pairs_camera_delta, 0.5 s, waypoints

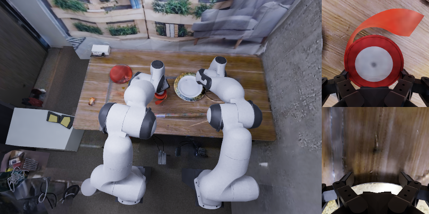R 364 -171 1288, 0 35 94, 6 93 -35, 85. L -16 -128 1217, 1 34 94, -88 45 -16, 77. Camera 1163, -1 -35 -94

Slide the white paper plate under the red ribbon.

R: position x=-65 y=+4 z=-2 rotation rx=-0.1 ry=+0.4 rz=-0.1 grip=-1 | L: position x=+0 y=-5 z=+3 grip=-40
